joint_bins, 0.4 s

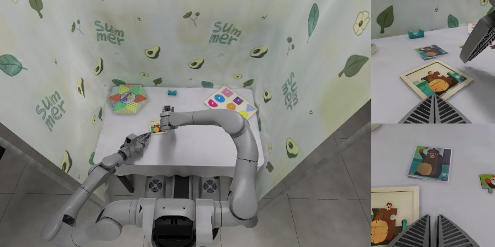R joints 30 -10 -121 -97 167 -4 -57, 583 77 36, 49 5 -87, 12 -99 1, 10. L joints 123 61 -21 -133 -59 25 -2, 518 203 19, 78 -46 -42, -51 -86 0, 0. Camera -153 -44 1177, 55 2 -84, 2 -100 -1

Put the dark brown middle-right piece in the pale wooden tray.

143 79 106 95 112 124 140 22 128 128 128 128 128 128 128 0
